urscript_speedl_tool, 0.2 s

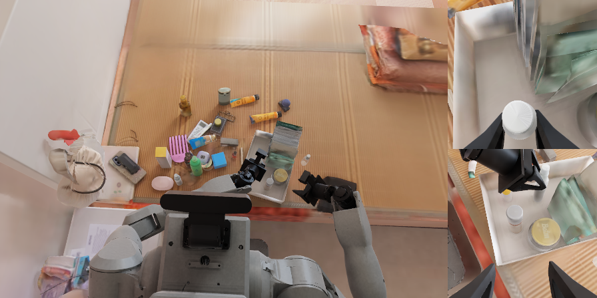R 298 1181 323, -58 71 39, 55 -1 84, 49. L 158 1300 466, 38 67 64, 86 1 -52, 27. Camera 1378, 0 93 38, 100 0 0

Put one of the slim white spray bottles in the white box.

speedl(in_tool([0.000, 0.000, 0.000, 0.00, 0.00, 0.00]), a=5) # right
rq_move(113) # right
speedl(in_tool([-0.010, 0.005, 0.002, 0.00, 0.00, 0.00]), a=5) # left
rq_move(255) # left
